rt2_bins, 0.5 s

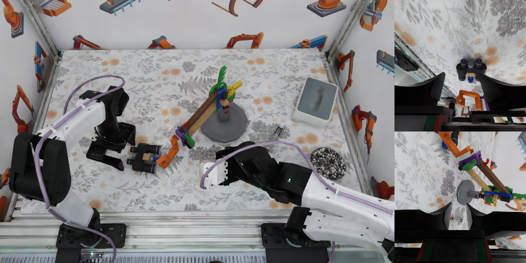R 197 -96 156, 56 57 -59, 71 3 70, 39. L 239 222 75, -7 9 -99, 97 -24 -9, 91. Camera -177 -3 948, 50 -1 -87, 0 -100 1

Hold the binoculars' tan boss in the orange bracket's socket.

0 128 128 128 128 128 128 148 129 131 124 125 129 133 2
